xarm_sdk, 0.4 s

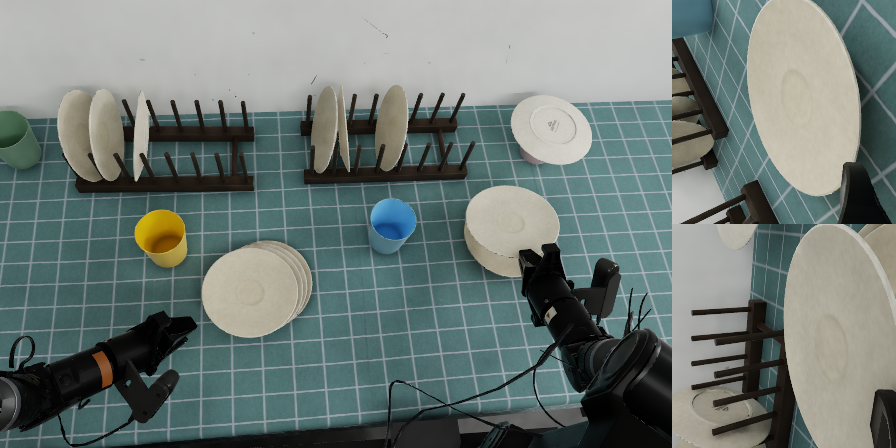R 298 -405 108, 85 -3 -53, -53 -11 -84, 3. L 216 134 73, 45 -65 -61, -34 50 -79, 28. Camera -1 -6 910, 42 -11 -90, -7 -99 9
right.set_servo_cartesian([297.6, -404.5, 108.0, -122.1, -6.3, -87.8])
right.set_gripper_position(28)
left.set_servo_cartesian([215.5, 134.3, 73.2, -127.5, 0.2, -145.7])
left.set_gripper_position(240)

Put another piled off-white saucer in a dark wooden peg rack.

right.set_servo_cartesian([318.7, -368.0, 135.2, -120.1, -24.9, -84.7])
right.set_gripper_position(0)
left.set_servo_cartesian([215.4, 134.1, 73.1, -127.5, 0.1, -145.6])
left.set_gripper_position(236)
